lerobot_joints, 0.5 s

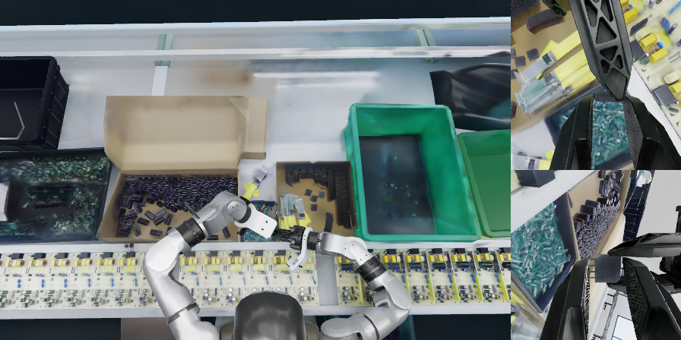R joints -37 -59 35 -8 -35 -41 12, 263 -20 129, 26 90 -34, 0 36 93, 23. L joints -98 52 -84 5 -41 8 -63, 272 -7 141, -15 -56 -82, -85 50 -18, 21. Camera 78 21 1006, 39 0 -92, -1 -100 -1
{"right_j1.pos": -37.5, "right_j2.pos": -58.6, "right_j3.pos": 34.9, "right_j4.pos": -7.8, "right_j5.pos": -35.3, "right_j6.pos": -40.9, "right_j7.pos": 11.7, "right_grip.pos": 27, "left_j1.pos": -97.6, "left_j2.pos": 51.7, "left_j3.pos": -84.1, "left_j4.pos": 5.0, "left_j5.pos": -41.2, "left_j6.pos": 8.4, "left_j7.pos": -63.4, "left_grip.pos": 26}

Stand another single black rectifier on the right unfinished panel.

{"right_j1.pos": -37.3, "right_j2.pos": -58.7, "right_j3.pos": 35.0, "right_j4.pos": -7.8, "right_j5.pos": -35.6, "right_j6.pos": -40.8, "right_j7.pos": 10.9, "right_grip.pos": 46, "left_j1.pos": -97.3, "left_j2.pos": 51.6, "left_j3.pos": -84.0, "left_j4.pos": 5.1, "left_j5.pos": -40.9, "left_j6.pos": 8.4, "left_j7.pos": -63.4, "left_grip.pos": 14}
